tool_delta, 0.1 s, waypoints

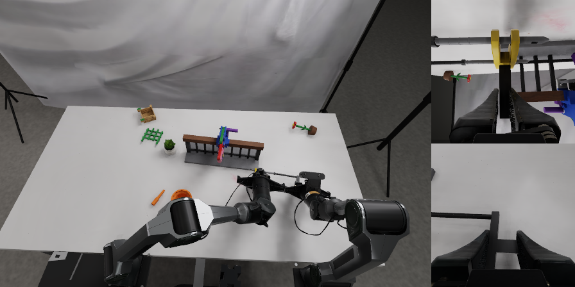R 336 867 407, 6 69 72, 99 4 -12, 33. L 164 805 425, 13 51 85, -99 -2 17, 14. Camera 910, 0 82 57, 100 0 0

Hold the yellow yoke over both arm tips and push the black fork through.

R500502500499500501486 L498513499499499501486
